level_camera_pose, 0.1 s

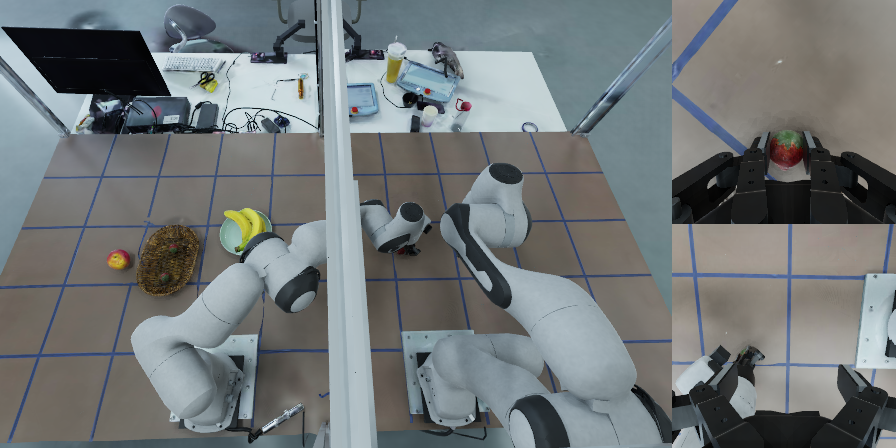R 375 924 439, 1 100 -1, 4 -1 -100, 85. L 283 1218 544, 12 99 8, 67 -2 -74, 27. Camera 1244, 2 88 47, 100 -2 0
R594731360501600499504499400085 L571805386512599508567498426027

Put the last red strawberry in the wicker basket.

L570805386512599508567498426000
